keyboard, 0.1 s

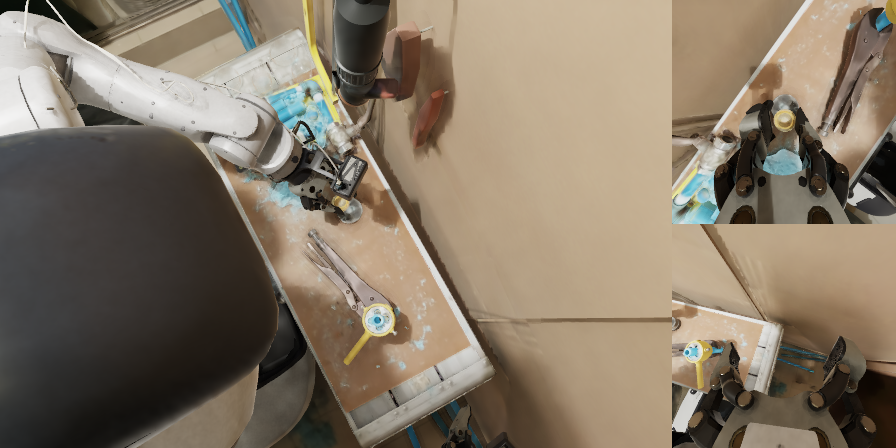R 241 866 -171, 60 57 56, 68 2 -74, 121. L 12 1007 217, 64 71 -31, -44 0 -90, 28. Camera 1070, 0 99 17, 100 0 0

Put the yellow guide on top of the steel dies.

L> r1 x16
